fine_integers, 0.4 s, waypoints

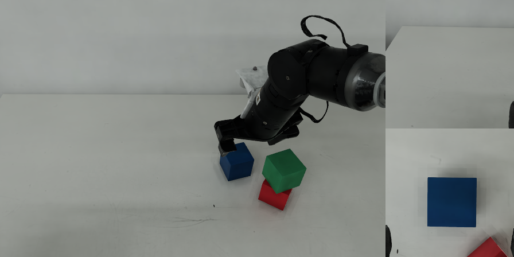R 416 -80 104, 32 12 -94, 29 -96 -2, 88. L 178 309 154, 96 8 -26, 8 -100 -1, 89. Camera 14 30 525, 72 -2 -69, -1 -100 2
41591,-8044,10415,-29958,-4435,-5200,8815,17780,30949,15428,-24477,-835,-18733,8860

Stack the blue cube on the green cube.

42280,-7728,8500,-30211,-4636,-4643,8849,17782,30944,15427,-24479,-835,-18736,8860
